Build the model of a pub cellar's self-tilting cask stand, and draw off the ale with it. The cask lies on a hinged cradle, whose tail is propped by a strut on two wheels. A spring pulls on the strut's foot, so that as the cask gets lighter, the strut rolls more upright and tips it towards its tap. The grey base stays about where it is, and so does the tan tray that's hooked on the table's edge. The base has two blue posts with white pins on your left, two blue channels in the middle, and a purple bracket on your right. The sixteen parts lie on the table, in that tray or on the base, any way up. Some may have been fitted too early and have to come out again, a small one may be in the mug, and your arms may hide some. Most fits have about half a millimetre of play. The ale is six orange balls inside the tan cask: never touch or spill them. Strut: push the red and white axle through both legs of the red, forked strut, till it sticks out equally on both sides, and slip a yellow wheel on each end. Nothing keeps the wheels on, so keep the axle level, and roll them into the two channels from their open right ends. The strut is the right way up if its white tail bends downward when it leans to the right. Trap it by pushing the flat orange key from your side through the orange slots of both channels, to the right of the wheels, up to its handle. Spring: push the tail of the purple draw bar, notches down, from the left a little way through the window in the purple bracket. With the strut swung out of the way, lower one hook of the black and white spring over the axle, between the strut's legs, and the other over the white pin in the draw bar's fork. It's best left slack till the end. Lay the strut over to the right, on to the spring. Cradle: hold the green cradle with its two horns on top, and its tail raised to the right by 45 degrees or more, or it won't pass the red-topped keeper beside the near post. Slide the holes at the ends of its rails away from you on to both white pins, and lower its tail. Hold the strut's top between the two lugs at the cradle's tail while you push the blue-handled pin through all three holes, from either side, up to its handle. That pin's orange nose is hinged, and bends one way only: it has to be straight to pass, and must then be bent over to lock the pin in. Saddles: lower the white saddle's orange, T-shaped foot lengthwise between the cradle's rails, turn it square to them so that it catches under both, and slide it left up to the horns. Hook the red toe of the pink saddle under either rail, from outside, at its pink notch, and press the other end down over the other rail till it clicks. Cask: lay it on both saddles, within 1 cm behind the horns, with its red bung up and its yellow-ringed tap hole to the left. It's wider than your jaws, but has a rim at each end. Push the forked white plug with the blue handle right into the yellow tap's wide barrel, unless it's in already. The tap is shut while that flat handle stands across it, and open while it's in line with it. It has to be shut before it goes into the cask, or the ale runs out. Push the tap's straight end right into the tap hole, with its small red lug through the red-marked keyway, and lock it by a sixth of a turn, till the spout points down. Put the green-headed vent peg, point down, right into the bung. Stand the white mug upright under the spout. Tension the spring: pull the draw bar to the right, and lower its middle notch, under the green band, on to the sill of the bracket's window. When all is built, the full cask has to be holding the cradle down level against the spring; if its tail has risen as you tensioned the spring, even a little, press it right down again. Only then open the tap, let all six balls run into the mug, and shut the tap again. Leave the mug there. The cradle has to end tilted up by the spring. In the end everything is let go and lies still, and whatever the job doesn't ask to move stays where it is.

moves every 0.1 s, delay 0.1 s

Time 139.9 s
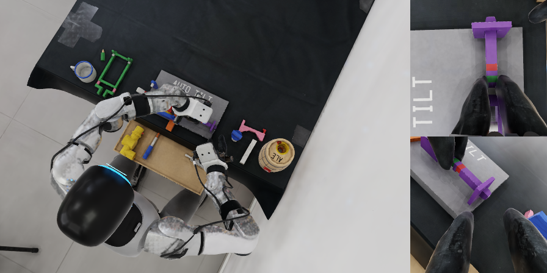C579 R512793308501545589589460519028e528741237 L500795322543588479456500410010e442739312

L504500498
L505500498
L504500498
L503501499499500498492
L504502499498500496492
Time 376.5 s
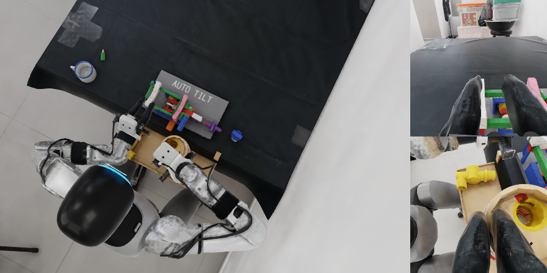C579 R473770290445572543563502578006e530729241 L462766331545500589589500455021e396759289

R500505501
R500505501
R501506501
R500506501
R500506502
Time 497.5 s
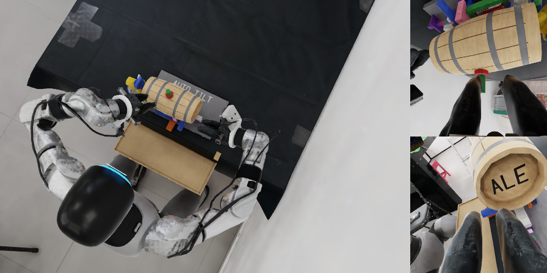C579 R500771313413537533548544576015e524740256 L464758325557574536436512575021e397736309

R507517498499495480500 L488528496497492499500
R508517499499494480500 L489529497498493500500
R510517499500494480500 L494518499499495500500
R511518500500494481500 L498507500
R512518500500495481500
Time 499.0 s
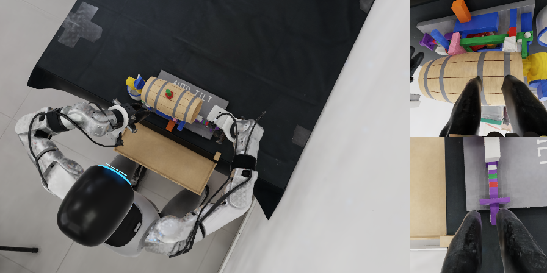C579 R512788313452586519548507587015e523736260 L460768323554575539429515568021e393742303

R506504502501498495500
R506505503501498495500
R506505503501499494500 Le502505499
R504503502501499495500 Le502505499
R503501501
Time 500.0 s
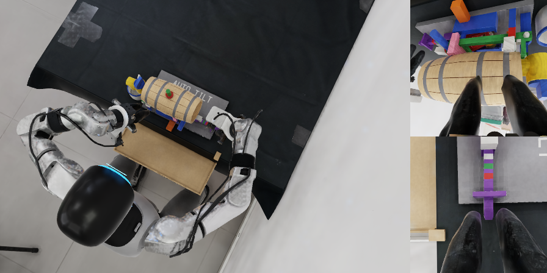C579 R514790314458589520546502589015e523736261 L460768323553575539428515568021e393743303

hold
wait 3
R497505501
R496509503
R496511503
R497511501
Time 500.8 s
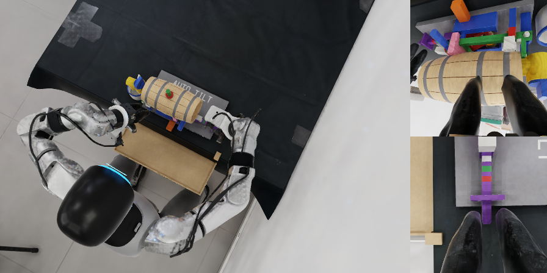C579 R512792315458589520546501589015e522737262 L460768323553575539429515568021e393743303

R498510500
R498507499
R498507499500501500500
R498507499
R498508500
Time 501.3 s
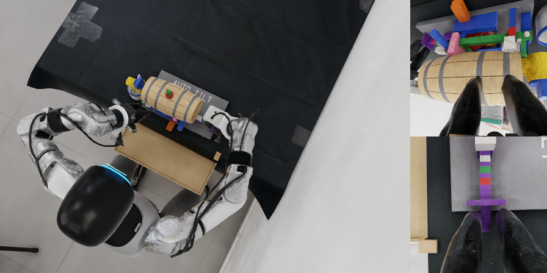C579 R512795316459589521547501588015e521738263 L460768323553575539429515568021e393743303

R497508500
R499506499500500500485
R500504498500500500485
R501503499500501499491
R502503499500501499491
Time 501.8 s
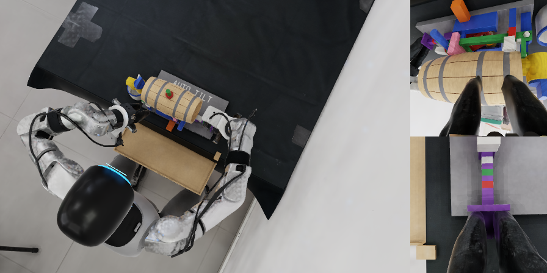C579 R511796316458589521546501589010e520739264 L460768323553575539429515568021e393743303

R502503499500501499491
R502503499
R502503499
R501502499
R501502499
R501502499
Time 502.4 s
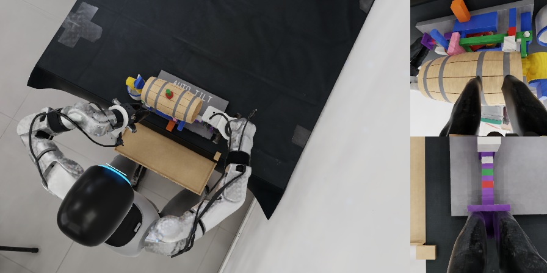C579 R511796316459589521546500589010e520739263 L460768323553575539429515568021e393743303

R501502499
R501502499
R501502499
R501502499
R501502499
R501502499
R501502499
R501502499
R504501498500500501491
R507500496501500503491
R510500495501500503491
R512500494
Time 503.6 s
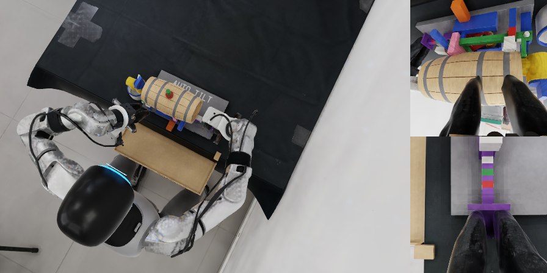C579 R511796316457587522544499590010e520740263 L460768323553575539429515568021e393743303

R511500494
R511500494
R511500494
R512500494
R512500494
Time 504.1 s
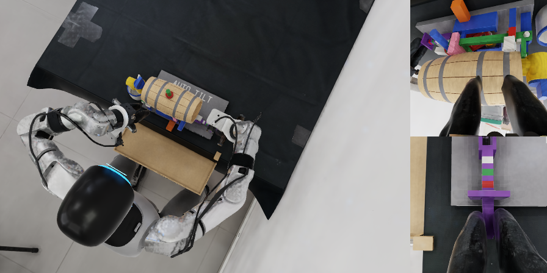C579 R514796315456587522544499590010e520740263 L460768323553575539429515568021e393743303

R512500493
R512500493
R511500494
R509500495
R508499496
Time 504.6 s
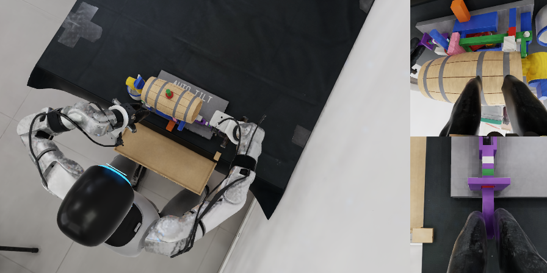C579 R515796314455587523544499590010e520740262 L460768323553575539429515568021e393743303

R508499496
R508499496
R508499496
R508499496
R507499496
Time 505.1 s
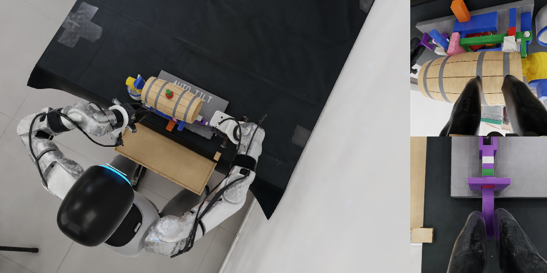C579 R515796314455586522544499590010e520740262 L460768323553575539429515568021e393743303

R507499496
R507499496
R507499496
R508499497
R507499497
R508499497
R505499498
R503498500
R501498500
R501498500
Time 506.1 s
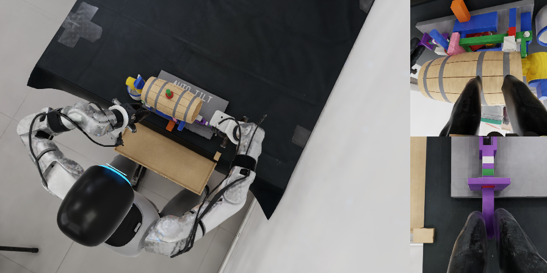C579 R515796314456587522545500589010e521740262 L460768323553575539429515568021e393743303

hold
hold
hold
hold
R503498499
R504497498
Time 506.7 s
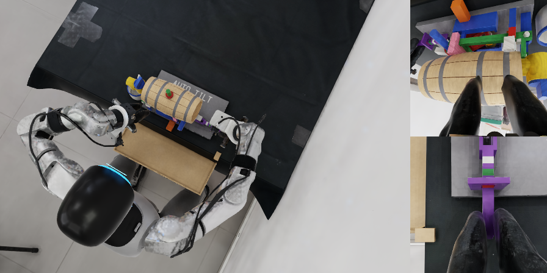C579 R516796313456587522546501589010e521740262 L460768323553575539429515568021e393743303

R505497498
R505498498
R504499499
R503499500
hold
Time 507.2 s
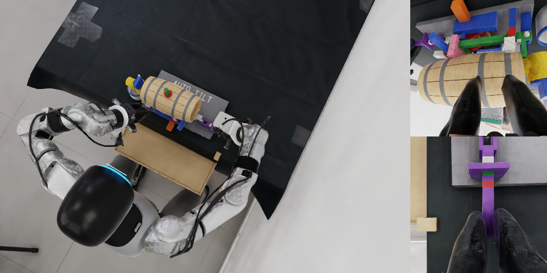C579 R519796312457588521546501589010e521739262 L460768323553575539429515568021e393743303

R499499502
R498499503
R498499502
R498499502
R498499502
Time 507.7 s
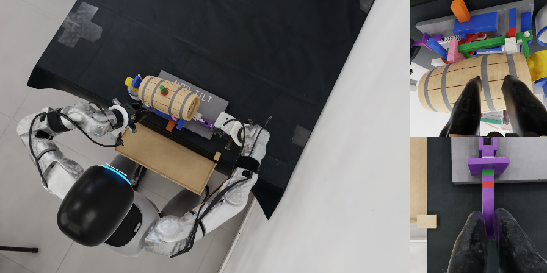C579 R519796312457588521546501589010e521740262 L460768323553575539429515568021e393743303

R498499502
R498499502
R499499502
hold
R499499501
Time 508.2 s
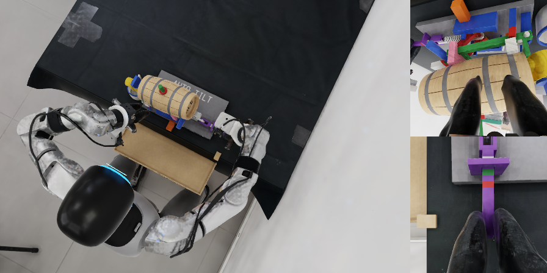C579 R519796312457588521546501589010e521740262 L460768323553575539429515568021e393743303

hold
hold
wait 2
R499501501500499500491
R498502502
R497503502500498501491
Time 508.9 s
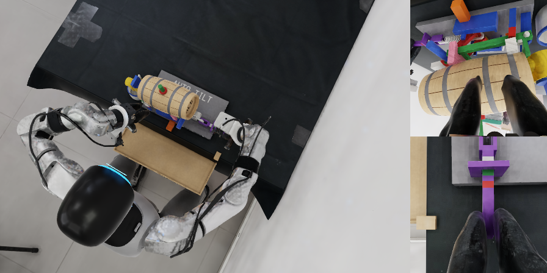C579 R518796312456587521545501589010e521740262 L460768323553575539429515568021e393743303

R497503502
R497504502
R497505502
R497505501
R497504501
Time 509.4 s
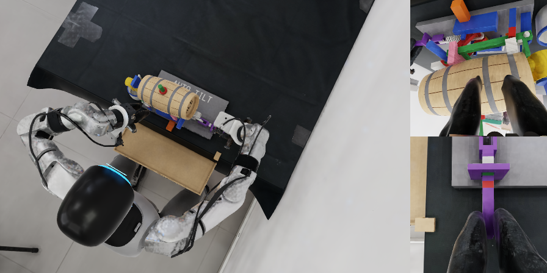C579 R518797313455587521544501590010e520740263 L460768323553575539429515568021e393743303

R499503500
R500502500
R500502500
R499502500
R499502500
hold
R499501500500500500514
R499501500500500500510
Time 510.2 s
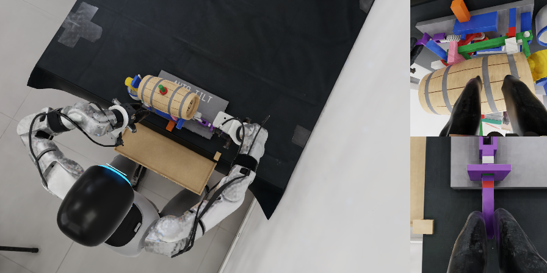C579 R518797313456587522545500589011e519741264 L460768323553575539429515568021e393743303

R498501499500499501507
R497501497
R497500497
R498500498
hold
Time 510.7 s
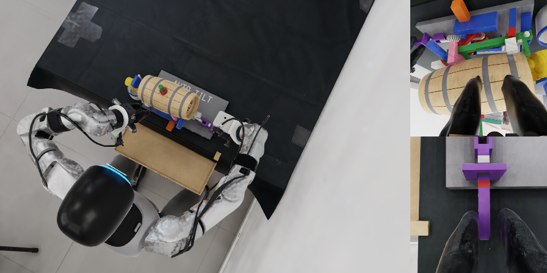C579 R518797313456587522545500590019e519741264 L460768323553575539429515568021e393743303

hold
hold
hold
R505487498500501500481
R509474496500501500481
R497470498505502505491
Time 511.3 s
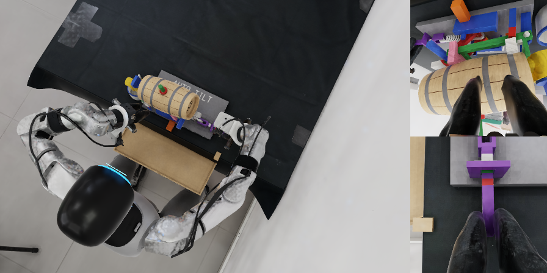C579 R519795312456587521545501589010e521740261 L460768323553575539429515568021e393743303

R485473502510503510491
R475469507514504515491
R468465514517504517491
R461462518519504518491
R455456523522503519491
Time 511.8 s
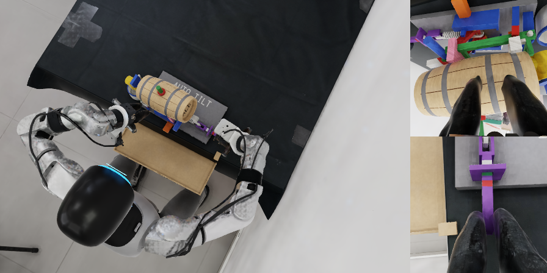C579 R514794306449580530556504583010e526739251 L460768323553575539429515568021e393743303

R449450528525502520491
R444445530526502521491
R456448531524499516491
R466452529521496512491
R469452528521497511491
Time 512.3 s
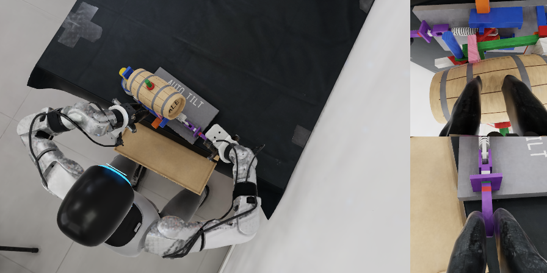C579 R503790307441568543564507577010e527740243 L460768323553575539429515568021e393743303

R465452525521498512491
R461450524521498513491
R465450525521497512491
R467450525521497511491
R470450524520497510491
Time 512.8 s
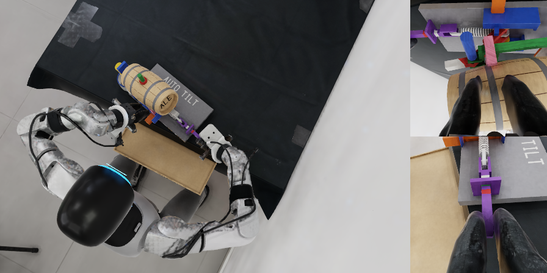C579 R497788308440563550568508573010e527741242 L460768323553575539429515568021e393743303

R471452523519496510491
R474453522519496509491
R475454521519496509491
R475454521519496509491
R475453521519496509491
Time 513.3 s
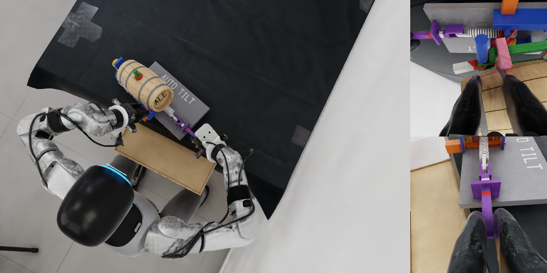C579 R494786308440560553570508571010e527742241 L460768323553575539429515568021e393743303

R475453521519496509491
R476454521519495508491
R479455520519495508491
R480455520518494507491
R481455520518494507491
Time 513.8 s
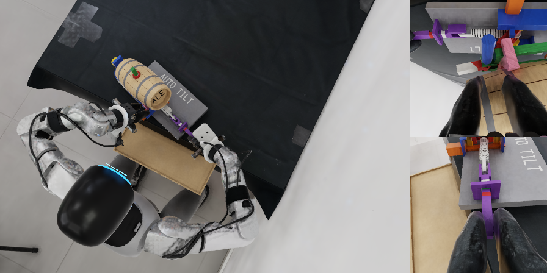C579 R493786309440558554571509570010e527742241 L460768323553575539429515568021e393743303

R481456520518494507491e498503505
R481456520519494507491e498503505
R482456520519494506491
R483456520519494505491
R482457519518494505491
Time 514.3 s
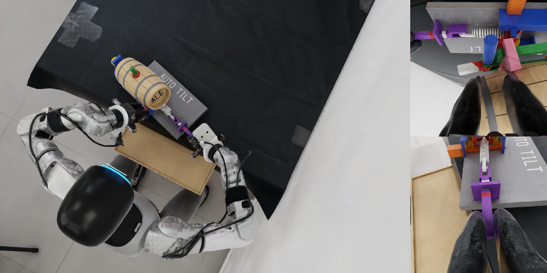C579 R492785309439558554571510570010e527743241 L460768323553575539429515568021e393743303

R483457519519494505491
R483457519519494505491
R483457520519494505491
R483457520518494506491
R483457519518494506491
R483457519518495506491
R483457520519495505491
R483457520519494506491
R500500500500500500491
hold
R496495503
R495486507505498502491
R503493505504499500500
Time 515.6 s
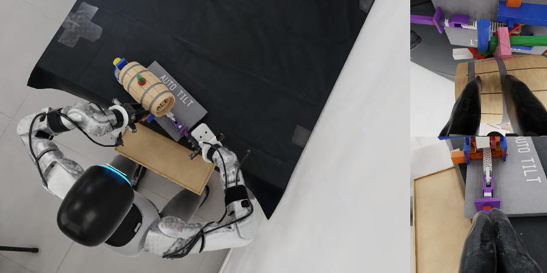C579 R491784310437556555570509571000e527743241 L460768323553575539429515568021e393743303

R504500500
R503499501
hold
hold
hold
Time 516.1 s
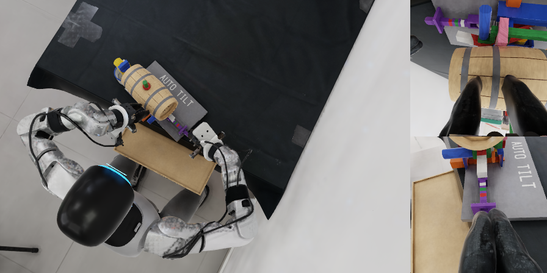C579 R491784310437555555570510571000e527743241 L460768323553575539429515568021e393743303

hold
hold
hold
hold
hold
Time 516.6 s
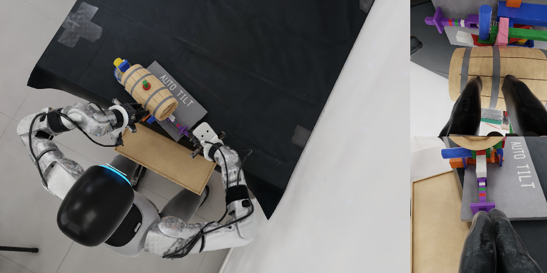C579 R492784310437555555570509571000e527743242 L460768323553575539429515568021e393743303

hold
R498504501496500494540 L497496498
R496507502493500488540 L495493496
R496508501493500489539 L495493495
R496510499492500490519 L495493496
R498509500493500490507 L495494496
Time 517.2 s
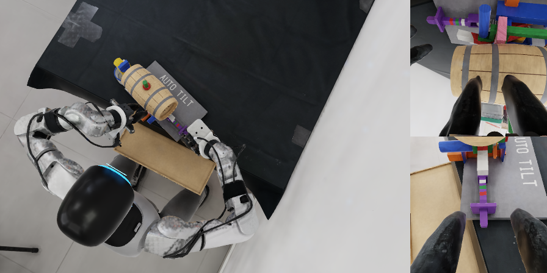C579 R490786311443565551570506571047e527742245 L458766322554575539429515569021e392741303

R497508501493499490500 L495494496
R499508500494500492500 L496495496
R499507500494500492500 L497497498
R499507501495500491500 L498499499
R497507501494500491500
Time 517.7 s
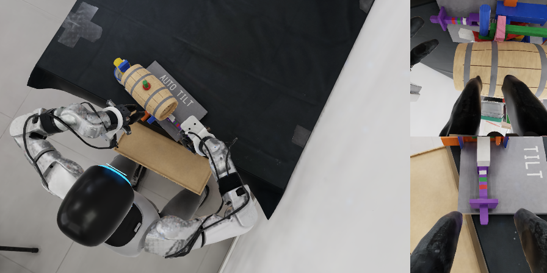C579 R489788311452575545570502571049e526741250 L457764321554574539429515569021e390740302

R498507501494500491500 Le501505498
R499505500495500493500 Le501506498
R500504499497500496500
R501502499
hold
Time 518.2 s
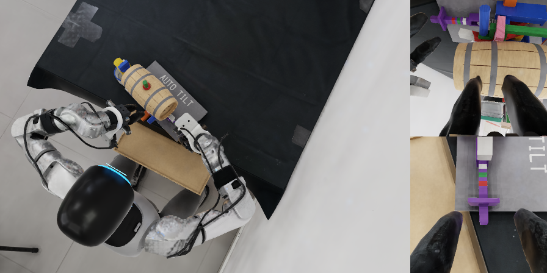C579 R489790312459582541570500571049e525741254 L457764321554575539429515569021e391741302

hold
R496505503
R494509505
R494509506
R497508505
R498508504
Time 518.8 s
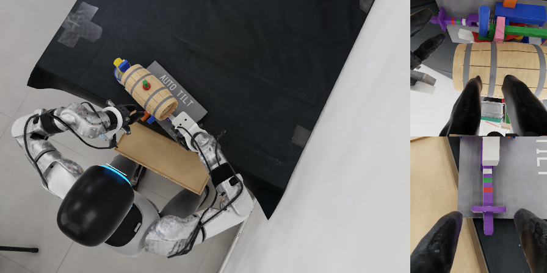C579 R486792313458582540570501572049e523742256 L457764321553575539429515568021e391741302

R498507504
R498507503
R499505502
R499505502
R499505503
